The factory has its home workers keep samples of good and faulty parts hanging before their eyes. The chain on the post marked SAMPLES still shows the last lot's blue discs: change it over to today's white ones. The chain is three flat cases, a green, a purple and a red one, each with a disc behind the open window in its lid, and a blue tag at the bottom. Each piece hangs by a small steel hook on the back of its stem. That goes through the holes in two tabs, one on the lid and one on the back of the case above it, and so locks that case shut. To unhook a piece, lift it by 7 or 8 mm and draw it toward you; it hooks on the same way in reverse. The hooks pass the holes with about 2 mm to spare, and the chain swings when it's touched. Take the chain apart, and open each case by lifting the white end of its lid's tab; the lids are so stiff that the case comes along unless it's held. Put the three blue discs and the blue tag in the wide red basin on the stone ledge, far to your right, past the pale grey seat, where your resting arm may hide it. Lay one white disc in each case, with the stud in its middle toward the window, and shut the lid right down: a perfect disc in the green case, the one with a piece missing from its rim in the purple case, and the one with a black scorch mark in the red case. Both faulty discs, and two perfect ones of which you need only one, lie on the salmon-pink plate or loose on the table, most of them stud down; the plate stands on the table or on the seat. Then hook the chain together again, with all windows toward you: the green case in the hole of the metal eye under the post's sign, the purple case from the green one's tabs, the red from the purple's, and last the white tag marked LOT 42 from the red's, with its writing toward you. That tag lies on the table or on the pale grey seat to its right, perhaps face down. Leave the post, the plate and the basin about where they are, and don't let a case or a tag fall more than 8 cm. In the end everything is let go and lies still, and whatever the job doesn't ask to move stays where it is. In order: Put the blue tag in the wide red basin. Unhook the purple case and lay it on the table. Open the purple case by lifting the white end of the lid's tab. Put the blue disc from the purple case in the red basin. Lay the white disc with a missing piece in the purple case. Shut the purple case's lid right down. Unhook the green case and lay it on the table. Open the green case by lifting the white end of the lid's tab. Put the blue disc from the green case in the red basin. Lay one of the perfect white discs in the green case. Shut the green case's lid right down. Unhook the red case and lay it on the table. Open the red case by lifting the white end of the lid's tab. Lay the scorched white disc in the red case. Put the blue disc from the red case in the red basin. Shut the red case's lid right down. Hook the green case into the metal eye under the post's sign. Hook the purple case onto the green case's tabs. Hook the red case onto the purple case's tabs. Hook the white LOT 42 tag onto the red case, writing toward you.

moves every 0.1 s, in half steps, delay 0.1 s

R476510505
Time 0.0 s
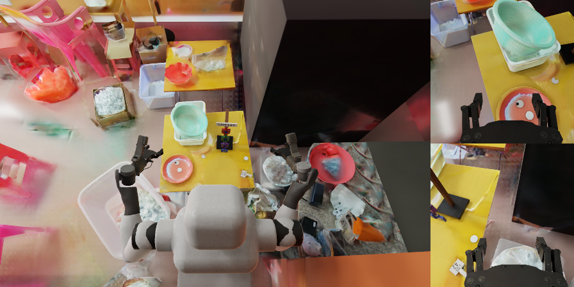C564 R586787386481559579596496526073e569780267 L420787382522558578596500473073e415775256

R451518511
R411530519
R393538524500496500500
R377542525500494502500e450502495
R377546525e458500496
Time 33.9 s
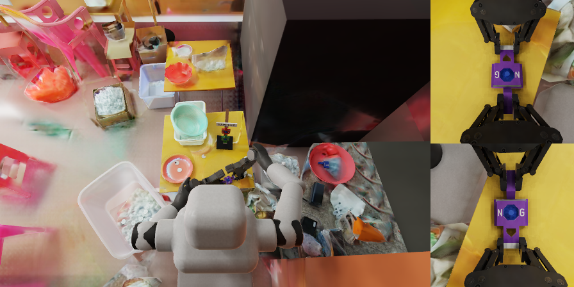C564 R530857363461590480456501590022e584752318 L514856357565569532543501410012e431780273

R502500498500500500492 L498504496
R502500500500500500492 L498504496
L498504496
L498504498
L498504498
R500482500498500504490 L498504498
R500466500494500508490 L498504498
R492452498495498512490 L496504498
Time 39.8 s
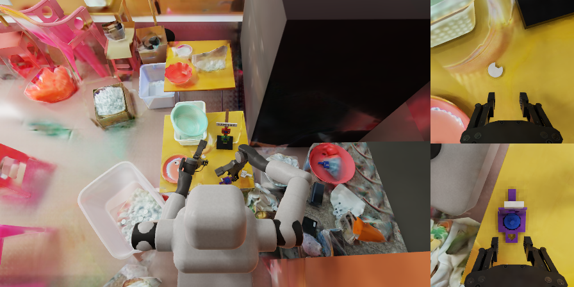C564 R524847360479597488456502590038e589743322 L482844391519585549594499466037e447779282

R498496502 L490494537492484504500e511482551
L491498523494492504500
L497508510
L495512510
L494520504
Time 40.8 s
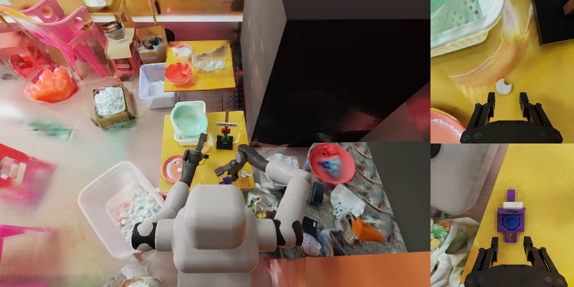C564 R524846360479597488456501590038e588743322 L482847399512588545597499475037e450775294

L492500500
L492500502
L492500500
L492500500
L492500500
L492502500
L492502500
L492500500
L492500500
L492502500
L492502500
L492500500
L492500500
L492502500
L492502500
L492500500
L492500500
L492502500
L492502500
L492500500
L492500500
R484520493500502498481 L491524513
R467540484502502498481 L491544527500498502500
R469540478500500498488 L493542518
R485532485 L497528510
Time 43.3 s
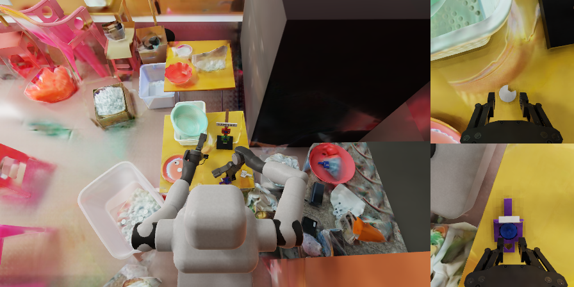C564 R520850359479597490457500590021e586745322 L481852402511588546597500476037e451773297

R496526498 L494524504
R500526496 L494522502e485492515
R502516496 L496514500e485494511
R500506496 L486504503
R498502496500500500486 L492500502500498502485
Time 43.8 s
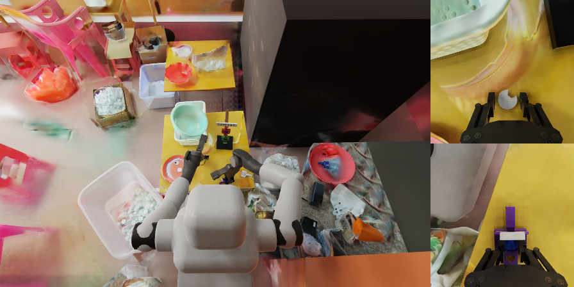C564 R519855358480597490457501590020e583748322 L482857402512588545597500475037e450771301

R498502496500500500486 L492500502500498502485
R500502496500500500494 L496500500500500500490
L496500500500500500495
L494500502500498500495
L492500502500498500495
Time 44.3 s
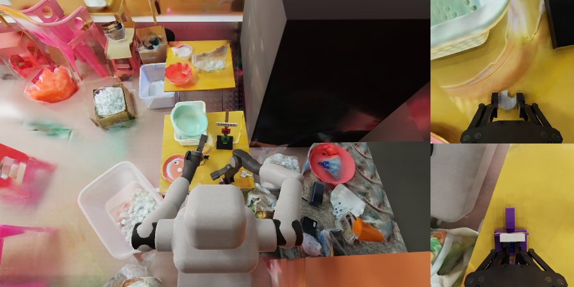C564 R518855358480597490457501590006e583748322 L482857403511588545597500476027e450771301

R502502498498500500506 L494500500500498500505
L494500500
R500496500 L494494500
R500492500 L496490500
R504468502 L494464500
R508444506 L492438500
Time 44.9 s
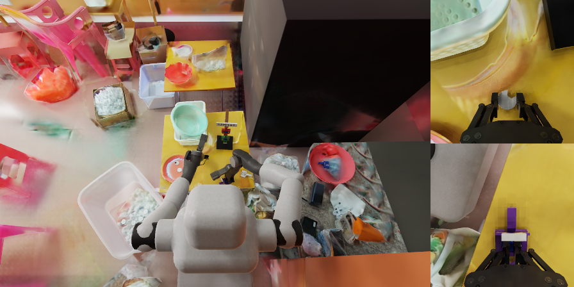C564 R519854357480597489457502590006e583747322 L482855402511588545597501476027e450772300

R503458510 L494454506e478504495
R496484506 L494486504e482500503
L488500501
L494498502
L494498502
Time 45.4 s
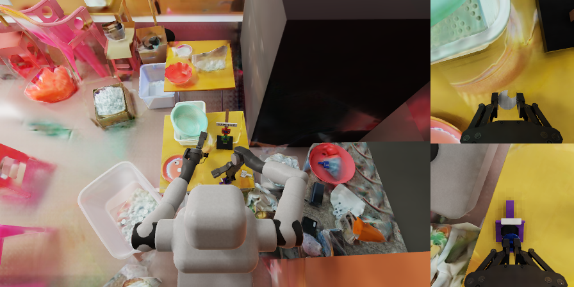C564 R520848358480597489457501590006e586744322 L482849403511588546597500476027e447773299

L494500502
L494500502
L494500502
L494500500
L494500500
L494500500
L494500500
L494500500
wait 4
R508478504 L504464500
R517456509 L506428500
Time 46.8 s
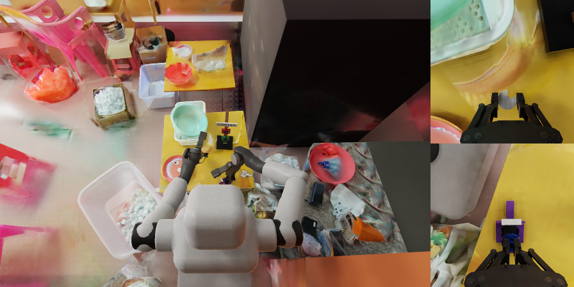C564 R520847358480597489457502590006e588743322 L481848402510589545597501476027e447773299

R541434518504504498500 L508444506
R557422517506506496500 L506482504
R583426513508510494500 L504502498e482496507
R601432508508514492500 Le478494509
R614436506509516487500 L492498504
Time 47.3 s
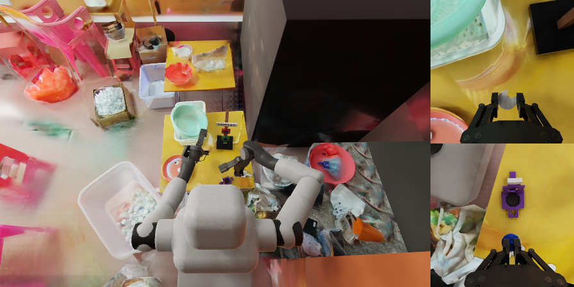C564 R534831360483598493462500593006e600734319 L482840402511588545597499477027e446773298

R613436508509516487500
R614442506509516489500
R619446507511518489500
R622454505509518487500 Le483494511
R622458505509518485500 Le479492511
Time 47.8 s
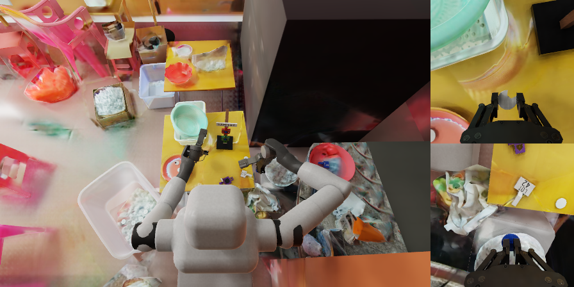C564 R567815362495600503478495597006e618722304 L482840402512588545597499477027e444773299

R626468505509518485500 L494498504
R628476505509518485500
R632488503509520485500
R632496503507520486500
R634508503507520486500 Le484494509
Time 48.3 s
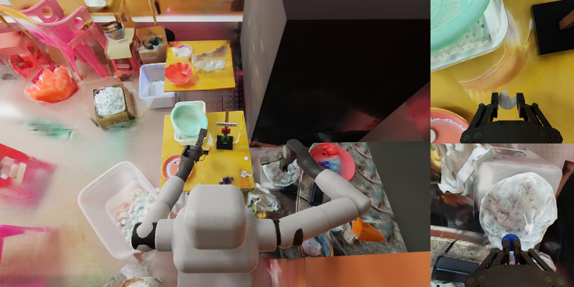C564 R596810363507599511492490599006e626716291 L482840403511588546597500476027e441772300

R634514505507518486500 Le481492511
R636522498507518484500 L494498502
R634526499507520484500
R632530497505520484500
R634530497503518484500
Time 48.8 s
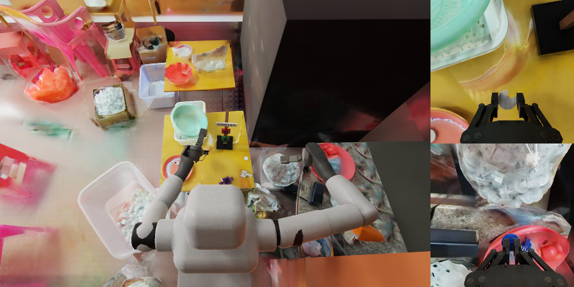C564 R629813365522596516506482598006e628716285 L482840403511588546597500477027e439771302

R630532497503516486500 Le486492509
R626532497505516486500e494526508 Le485492511
R608532496503516486500e493530510 L494498504
R588530497503514488500
R558534501502508494500
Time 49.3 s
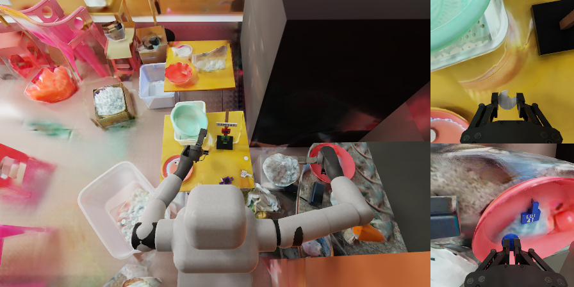C564 R661822366537591516517476596006e626721288 L482840403511588546597501476027e437770303

R544538496500506496500
R530552496
R524564495 Le486492509
R518554491 Le485490511
R516536491 L494500502
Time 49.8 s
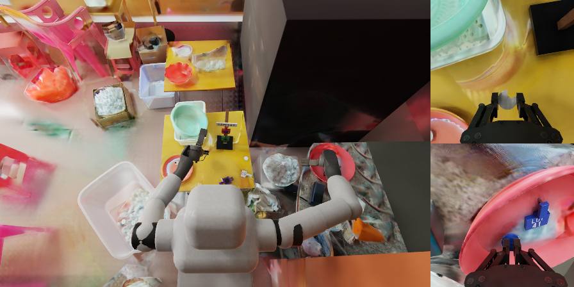C564 R667833366539591516519475595006e623727293 L482840402511588545597500477027e436769303

R510516493
R506506496
R504502498
R504502496
R504502496
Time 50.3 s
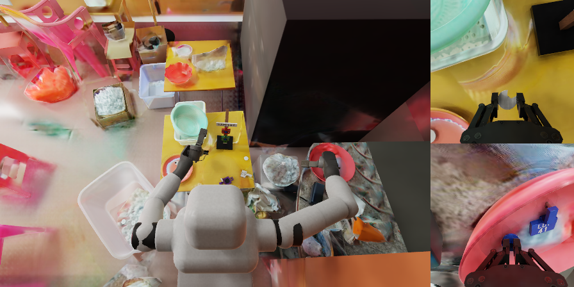C564 R668836366539591515519475595006e622729295 L482840403511588546597500476027e435769304

R504502496
R504500496
R504500496
R504502498
R504502498
R504500496
R504500496
R504500496
R504500496
R504500496
R504500496
R506500496
R506500498
R506500498
R504502498
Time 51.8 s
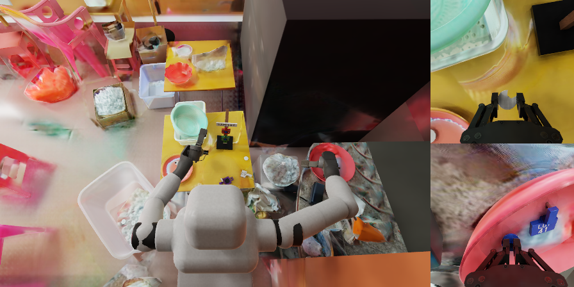C564 R668836366539591515519475595006e622729294 L482840403511588546597500476027e435769304

R502502498
R502500496
R504500496
R504500496
R506500496
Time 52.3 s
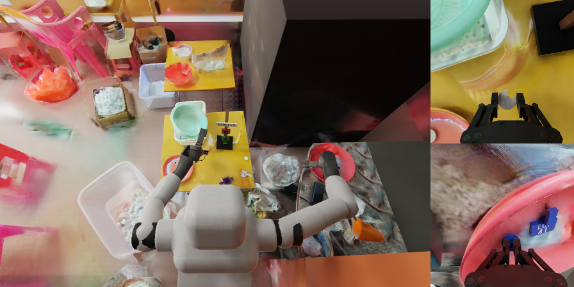C564 R668836366539591515519476595006e622729294 L482840403511588546597500476027e434769304

R506500496
R506500496500500500514 L499488490493498486500
R506500496500500500511 L499476480488496473500
R500478496500500498507 L491460474486494461500
R494454496 L492452466481494453500
R480432501 L488448467479492451500
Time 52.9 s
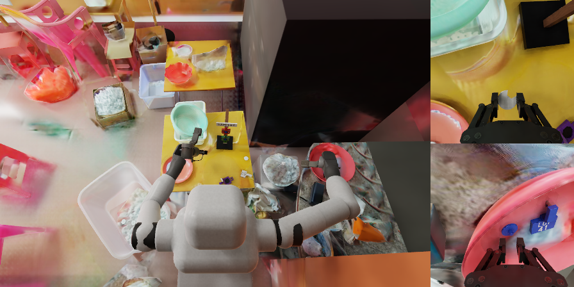C564 R667833365539591515519476595016e623727293 L482834397530588537595476480027e429769301

R470422502 L490448466479490451500e449494479
R444434503499498516500 L488450467479490451500e447492479
R424450504498496530500 L482454467481492453500
R404456505498496538500 L488452465481490451500
R388460504496496542500 L488454463481488451500
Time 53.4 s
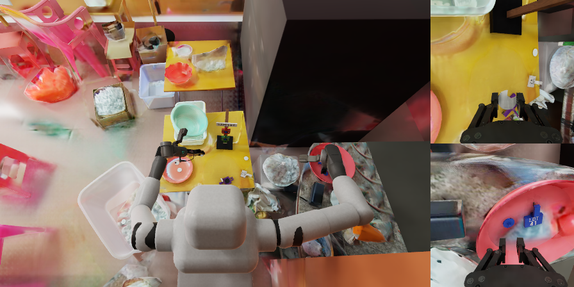C564 R653818365525596513521481596016e627719286 L482820388566571525574433496027e418769294

R380464505496496542500 L488450461489486449500e449498449
R382466503496496542500 L488448461495482448500e440494437
R382472501496496544500 L481458453493484452500
R380476501496498544500 L491452452493484450500
R378484501494500544500e494520508 L490452459493482450500
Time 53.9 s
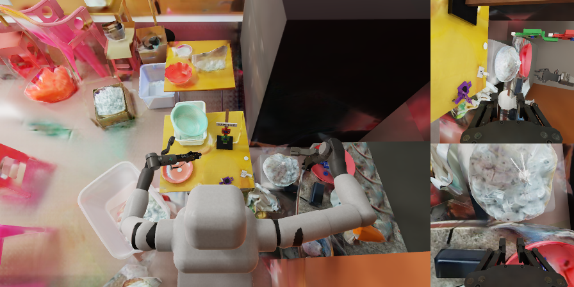C564 R621810365484598509524495597016e628718285 L480805379589534531533406510027e409770281

R376490499493498546500e493526512 L490452459495482452500e472494435
R378494499495500546500 L494464466496486460500e469488452
R382496499494500544500 L500480468494492472500
R380494497492500544500 L507486480497494482500
R378492497492502544500 L507490488499496490500
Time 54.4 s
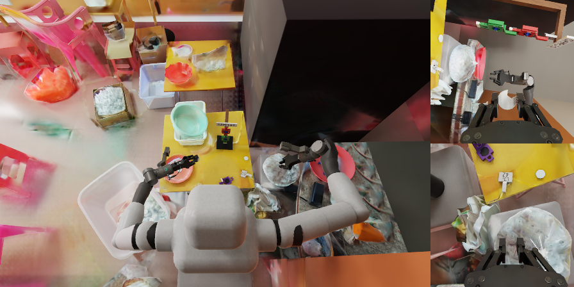C564 R583806365440580504521512597016e625724289 L478795370590502543495401516027e406770268

R380490497492506544500 L518490493e486490499
R380488497492506544500 L530490494e484490505
R380486497492506544500 L534494490
R378484497492506544500 L532494494
R380486497492506544500 L520494497
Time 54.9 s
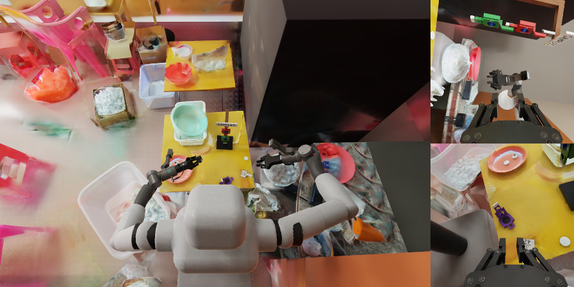C564 R554801365414552503519525595016e621733293 L483793370590501544493402516027e404769267

R378484497492508544500 L508496498
R380486497490512543500 Le488492507
R380484497490512543500e460570496 Le486490507
R380484495490512541500e452578493
R380482499490514543500
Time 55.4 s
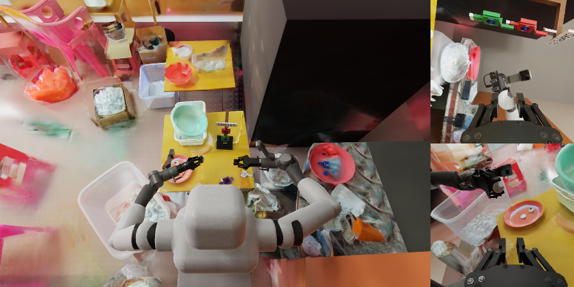C564 R522796365401514510514538591016e612747295 L485793369590501544493402516027e404768267

R398484496490512537500
R414490497492510531500 L500496500
R436496502495506518500
R444504501497502510500
R460506504
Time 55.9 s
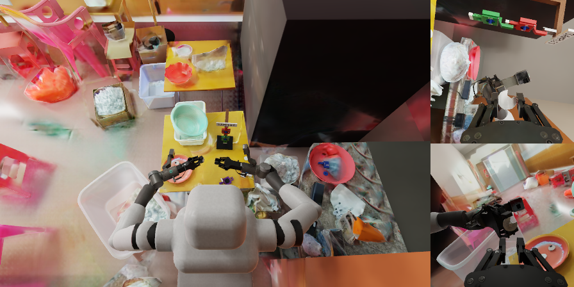C564 R497791365402487518510547588016e600761295 L485793369590500544493402516027e403768267

R468508502e478518497 Le490492507
R484508501e490512495 Le490492507
R496504502
R504504502
R504504502
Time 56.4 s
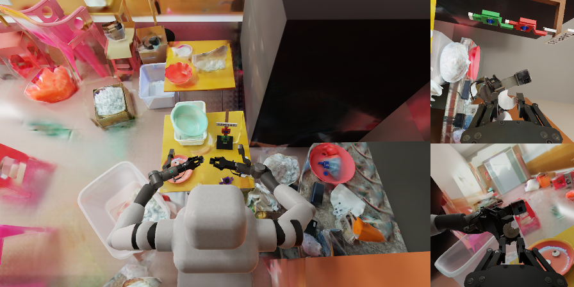C564 R493792365402487518509547588016e596763295 L485793369590500544493402516027e402767268

R502504502
R502504502
R502504502
R502504502
R502504502
R502504500
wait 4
R496498502
R492496504
R490494503
R488492505
R488492505
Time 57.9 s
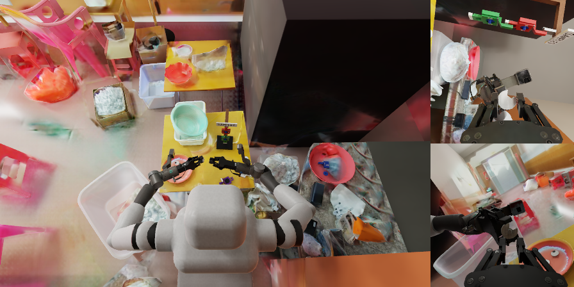C564 R492792366403487518510548587016e595763296 L485793369590500544493402516027e402767268

R488492505
R488494503
R486496501
R486496501
R486498499
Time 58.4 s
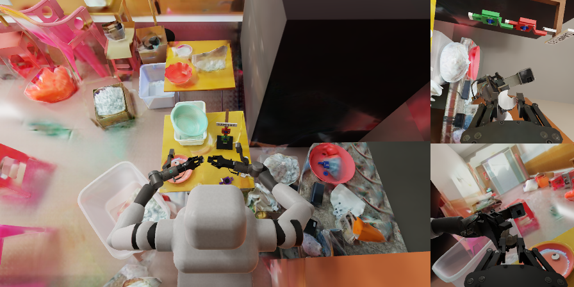C564 R489791367403487518510548587016e594764297 L485793369590500544493402516027e402767268

R486500499
R486500499
R490500501
R494502500
R494502500
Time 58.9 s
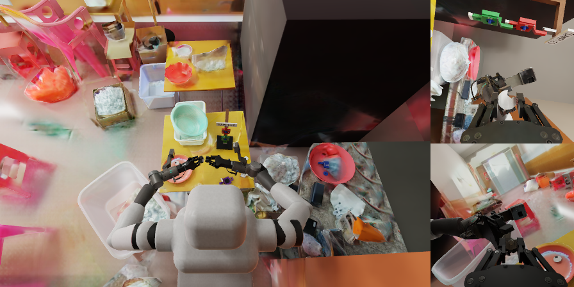C564 R487791367403487518510548587016e593764297 L485793369590500544493402516027e402767268

R494502500
R494502500
R494502500
R494500500
R494500500
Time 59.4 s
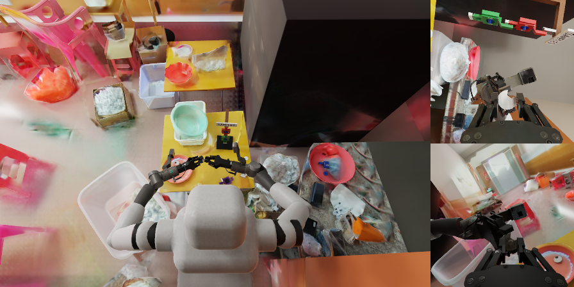C564 R486791367403487518510548587016e592764298 L485793369590500544493402516027e402767268

R494500500
R494502500
R494502500
R494502498
R492500498
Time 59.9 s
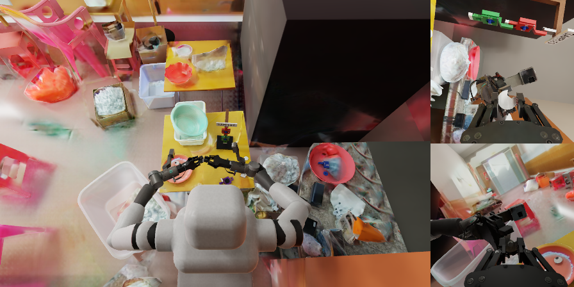C564 R485791367403487518510548587016e592765298 L485793369590500544493402516027e402767268

R500500500
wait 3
R498500500500500500494
R496500500500500500494
R496500500
R494500500
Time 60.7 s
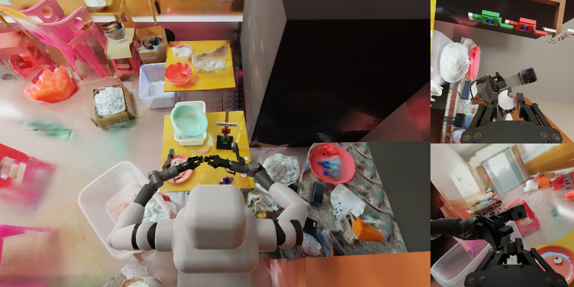C564 R485791367403487518510548587012e592765298 L485793369590500544493402516027e402767268

R496502500500500500495
R496500500500500500495
hold
hold
hold
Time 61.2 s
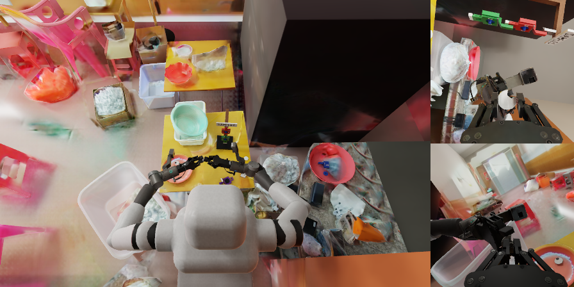C564 R484791367403487518510548587006e591765298 L485793369590500544493402516027e402767268

hold
R498502500500500500506
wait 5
L502500500500502500514
L502500500500502500510
L500500502500500500505
L496502502
L496502502
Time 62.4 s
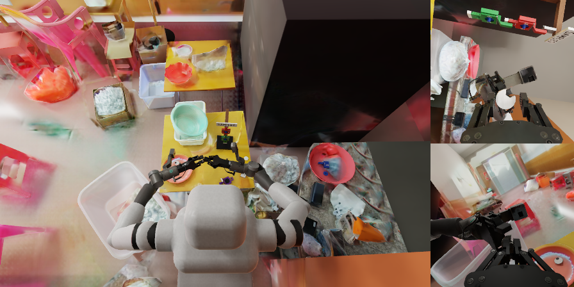C564 R484791367403487518510548587006e592764298 L486792369591500543493402516036e402767268

L496502502
R518498499 L482504503
R534496498 L466506504
R538504498502498496500 L466508502
R532510496504494492500 L476510501502500504500
R532524496509482479500 L488518495505504512500
R534538496514474467500 L492522492509508520500
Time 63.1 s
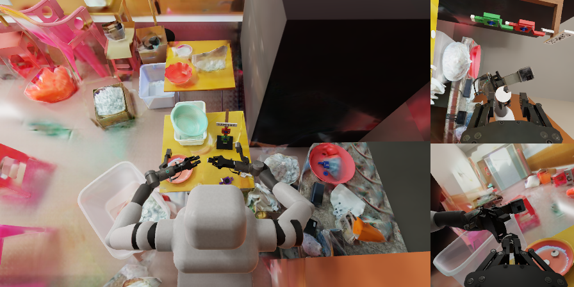C564 R491793366401492513508545589006e595762299 L480794369591501542495401515036e400766269

R536544500518470463500 L499532484516514533500e475478513
R538546496518468461500 L505544480520516541500e473476516
R538550498518468459500 L507548476523520545500
R536548496518466461500 L508550471521520547500
R536548496518466461500 L509550473525520545500
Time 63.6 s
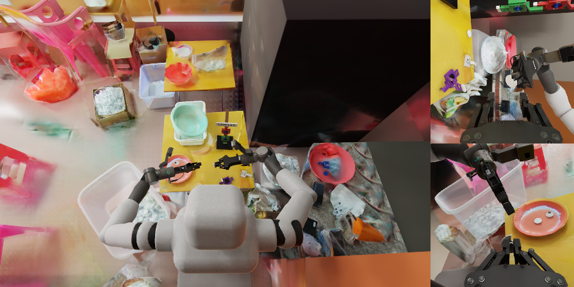C564 R501807363406530483492529595006e595752311 L481807363590531530534406496036e395761272

R536548496518466461500 L510550471526522543500
R536548496522472459500 L511550473530524540500
R536548496526476457500 L509548473534526538500
R538548492526478457500 L510548471534528536500
R536546492528478456500 L510550471532528534500
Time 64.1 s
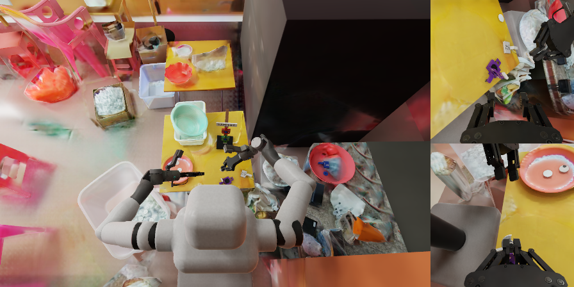C564 R510820362429564472477517596006e593745318 L482820357581554524559428464036e393759273

R536548492528478458500 L510550471534528532500
R534546490528478458500 L510550471534528532500
R535546490526480459500 L512550469536530528500
R532542490526480461500 L512548471537532524500e504506500
R522536491520484467500 L510550469535534524500
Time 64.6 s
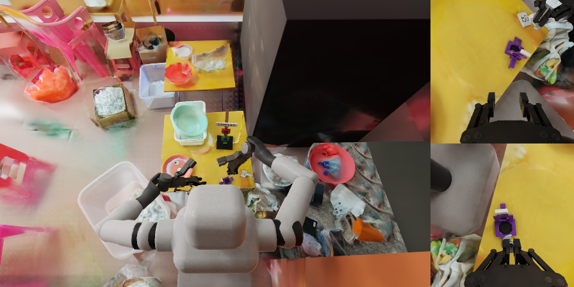C564 R520833362465592483464504593006e593739321 L484834350569568525561465429036e393758275

R511530489515486475500 L512550469533532522500
R506538494507492488500 L509542475527526519500
R500550492 L507536482523522515500
R502546492 L505522490517514509500
R500536492 L502514492508508506500
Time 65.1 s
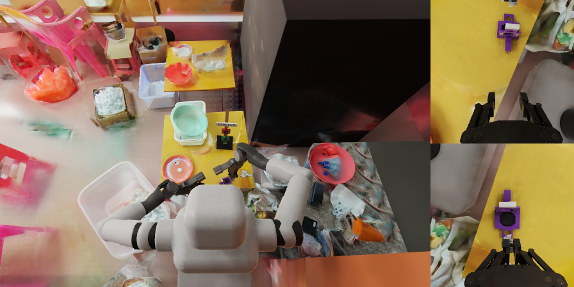C564 R523844360481597489457501590006e589740323 L487845344563573528544497410036e394759276

R498518498 L500506498
R500506496
hold
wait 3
R494516494
R487528491
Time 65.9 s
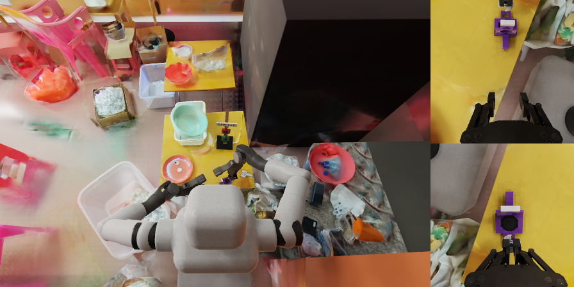C564 R522846360480597489457501590006e588742323 L486846344562573528542499409036e394759276

R485530487500502500500
R492516492
R496514494
R494514498
R494516494
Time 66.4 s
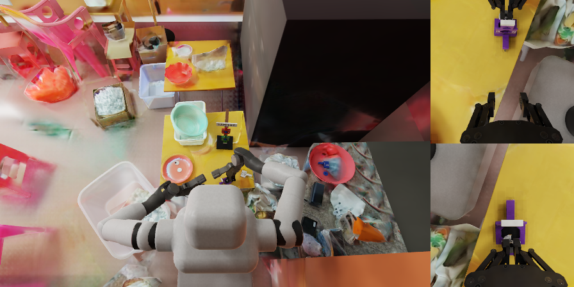C564 R520852358480598490458501591006e585745323 L486846344562573528542499409036e394759276

R494514496498502500500
R496510496
R496510498
R496512498
R498512498
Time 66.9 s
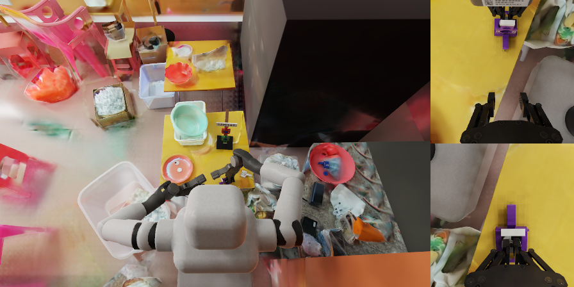C564 R519855358480597489459502591006e583746322 L486846344562573528542499409036e394759276

R500508498
R500504500
hold
hold
hold
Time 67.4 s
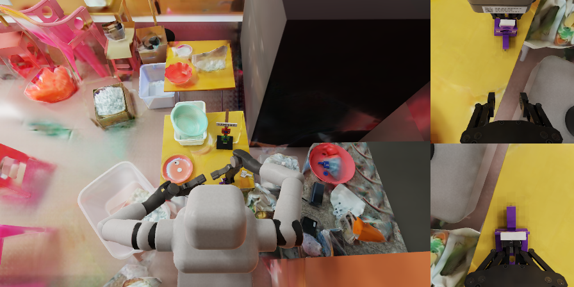C564 R519855358480597489459502591006e583747322 L486846344562573528542499409036e394759276

R500500500
R500502500
R500504500
R500506500
R500506500
R500506500
R500500500
hold
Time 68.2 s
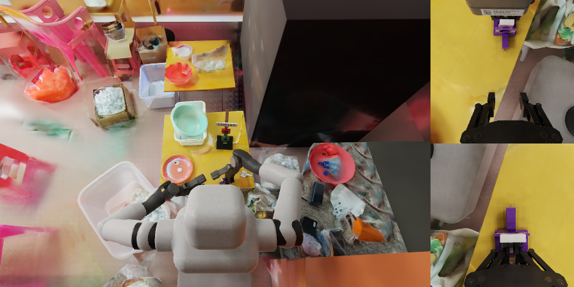C564 R519856358480597489459502591006e582747322 L486846344562573528542499409036e394759276

hold
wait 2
R500498500
R500498500500500500514
R500496502500500500507
R502486502500500502527 L516502507
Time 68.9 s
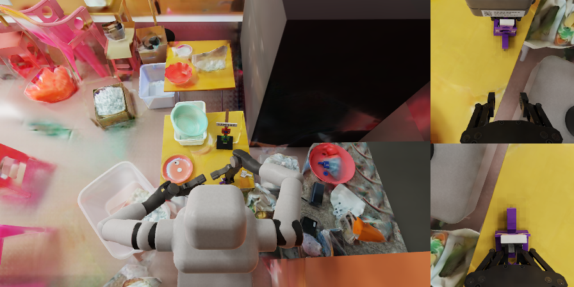C564 R519856358480597489459502591012e583747322 L486846344562573528542499409036e395759276

R502476502498500502523 L533504516502500498500
R508458508493500514515 L553504525502502494500
R511446511490500529500 L560508531502502494500
R521456515493502524500 L554506527
R513466511495502516500 L543508520502500498500
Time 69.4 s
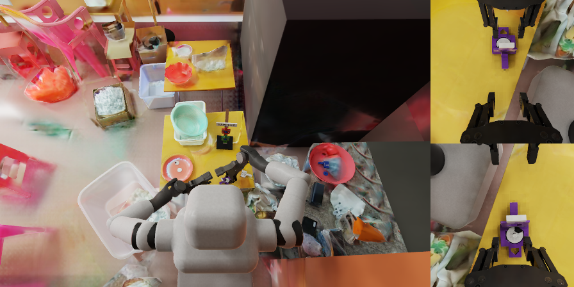C564 R521848358468593483458502591036e588744321 L497847349565571528541498409036e401764280

R502480506496500508500 L531518514
R500492508 L527524513
R498496504 L519522509
R498496504 L514518507
R498496504 L506512504
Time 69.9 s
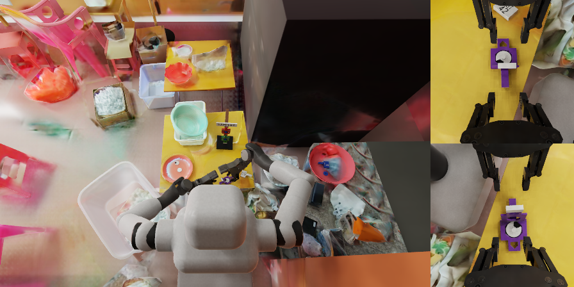C564 R522845358464591482458502591036e591743320 L505852352566570529541499409036e408768284

R498496504 L502504502
R498496504
R498496504
R498498502
hold
